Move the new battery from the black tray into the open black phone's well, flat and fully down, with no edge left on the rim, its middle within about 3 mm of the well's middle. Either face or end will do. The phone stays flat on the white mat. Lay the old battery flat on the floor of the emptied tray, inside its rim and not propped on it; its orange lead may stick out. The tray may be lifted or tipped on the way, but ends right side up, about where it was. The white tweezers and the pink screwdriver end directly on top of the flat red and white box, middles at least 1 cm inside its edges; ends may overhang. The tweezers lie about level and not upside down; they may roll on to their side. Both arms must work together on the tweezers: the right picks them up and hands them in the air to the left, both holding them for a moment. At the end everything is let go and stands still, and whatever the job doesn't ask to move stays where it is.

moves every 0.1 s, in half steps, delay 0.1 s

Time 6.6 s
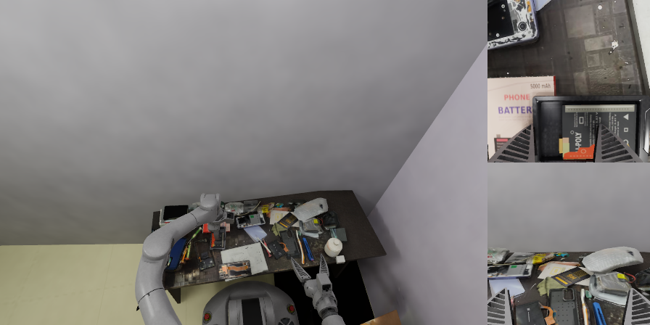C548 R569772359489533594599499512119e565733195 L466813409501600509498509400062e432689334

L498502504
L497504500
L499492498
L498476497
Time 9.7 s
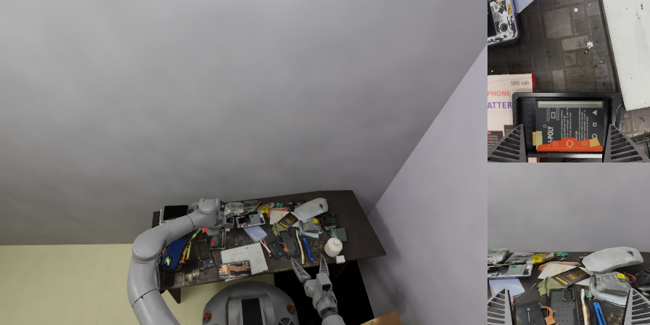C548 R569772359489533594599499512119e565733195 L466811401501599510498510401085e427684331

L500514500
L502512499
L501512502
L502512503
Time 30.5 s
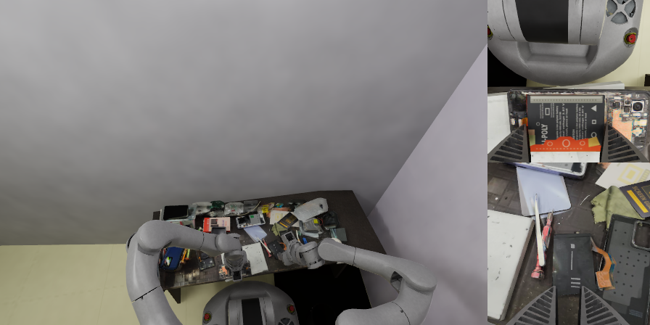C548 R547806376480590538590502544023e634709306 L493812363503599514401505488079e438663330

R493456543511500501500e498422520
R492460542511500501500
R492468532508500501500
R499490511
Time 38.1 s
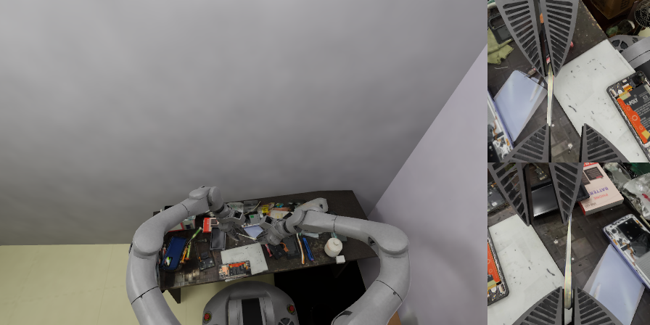C548 R517798392449584515529501596009e619693329 L497791394538592492469505405033e431673331

R490498503500490500500 L501504507496490498495
R490498503500488500500 L502502509496488498495
R488498504501488502500 L499504511496488498495
R489498506501490502500 L500502510496490498500
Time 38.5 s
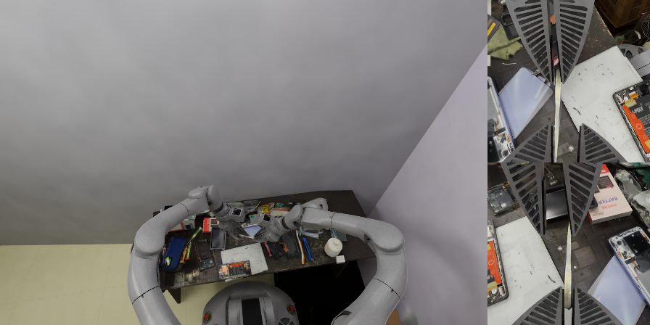C548 R515798393447584511522501598009e616693331 L498792395540591492475503403027e432674332

R490500503500490500500 L500502510498490497500
R490500503500488500500 L501502507496490498500
R490498503500490500500 L499504508496490498500e507498502
R494500502 L498504507499494498500
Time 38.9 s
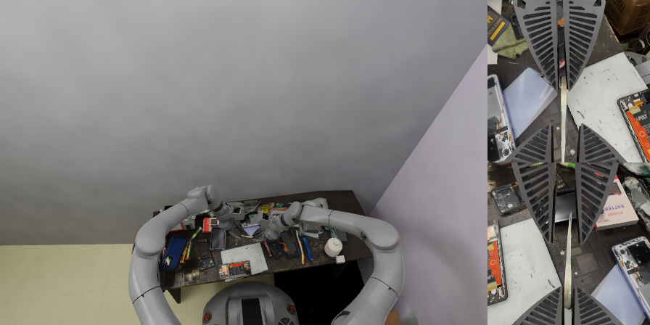C548 R513797394446584508515501599009e615693332 L498792396543590492482500402027e432675332

L499500508
L499498506
L498498504
L498498504
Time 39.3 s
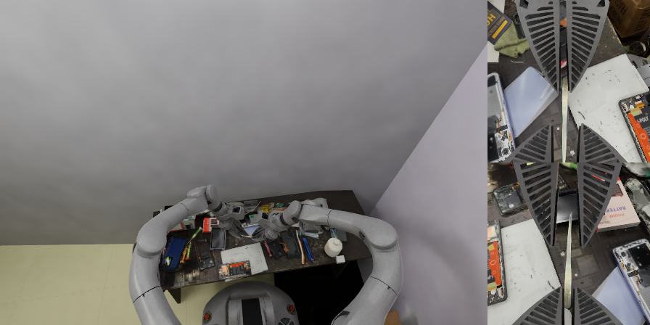C548 R512797394446584507514501599009e614693333 L498792396543590493482501402027e433675332

L498500504
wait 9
L503508498
L506516498
L508518497
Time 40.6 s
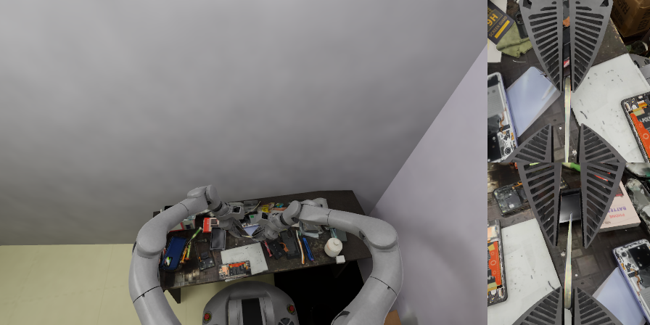C548 R512797394446584507514501599009e614693333 L499793397543590493483501402027e433675333

L508518497
L506514498498502501500
L503512498
L505512496
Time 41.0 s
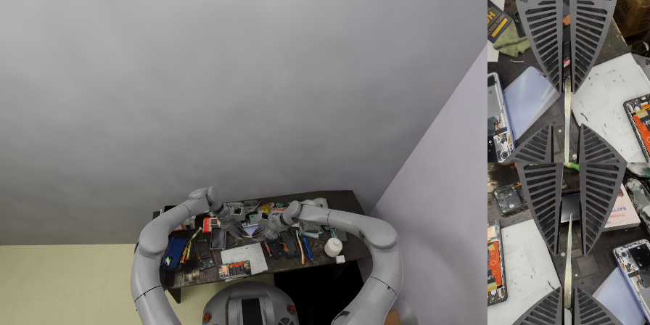C548 R512797394446584507514501599009e614693333 L500796397543590493482501402027e434677333

L505514496
L503512498
L502508499
L500504500
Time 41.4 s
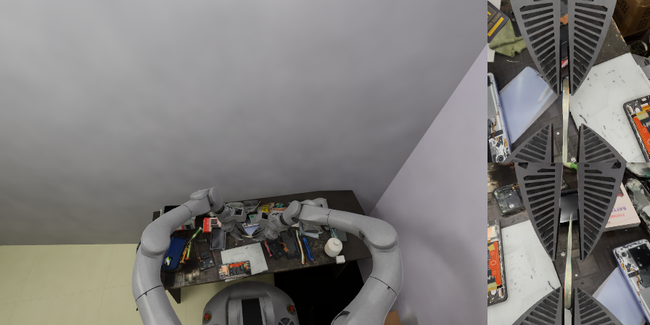C548 R512797394446584507514501599009e614693333 L500797396543590492482500402027e435678334

L500504500501502502495
L500504500501502502495
L500504500500502500490
L497502500500500500490
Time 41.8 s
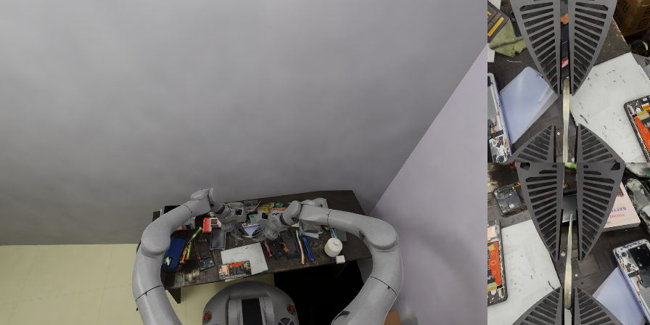C548 R512797394446584507514501599009e614693333 L501797396543590493482501402017e435678334

L497502500500500500492
L499502498501500502495
L498502501501500502495
L497502500500500503495
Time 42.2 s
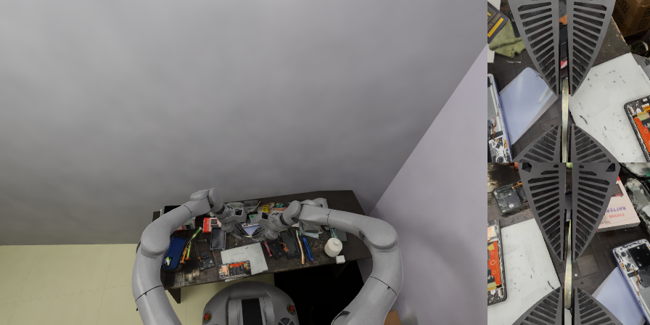C548 R513797394446584507514500599009e614693333 L501797396543590493482501402007e435678334

L497502500498500501495
L497502500500500500495
L497502500500500500505
hold
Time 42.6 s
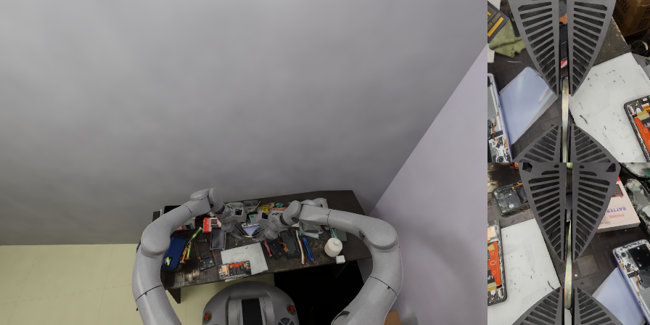C548 R512797394446584507514500599009e614693333 L501797396543590493482501402007e435678334

hold
hold
hold
hold
R502500499500500500522
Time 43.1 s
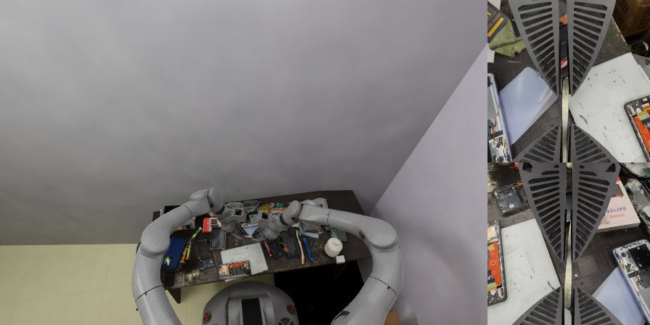C548 R512797394446584507514500599009e614693333 L501797396543590493482501402007e435678334

R502500499500500500522
R501500502500500500515
hold
hold
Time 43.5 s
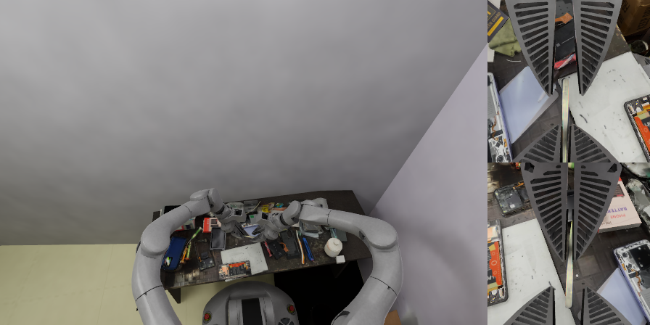C548 R512797394446584507514501599029e614693332 L500798396543590493482501402007e435678334

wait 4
R529492495502490496511
R558486490503478490511
R547484499502484493507
R536496505504486492516 L476500518502490499500
